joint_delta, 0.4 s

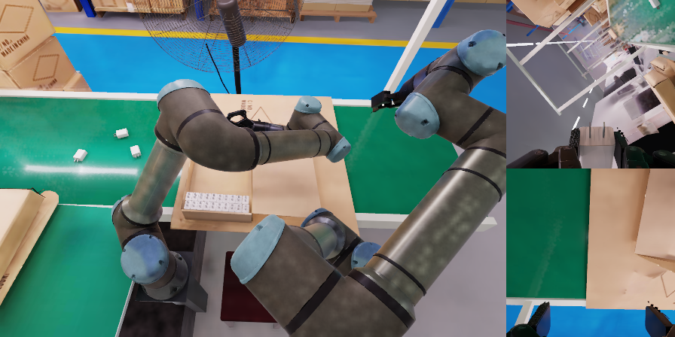R joints 45 -127 111 -96 -69 -42, 378 -359 417, 49 2 -87, -3 100 0, 88. L joints 31 -54 80 -11 -63 122, 396 145 302, -7 97 23, -64 14 -76, 34. Camera -193 14 945, 56 1 -83, 3 -100 1

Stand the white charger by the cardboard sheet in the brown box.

L501456536326461153490
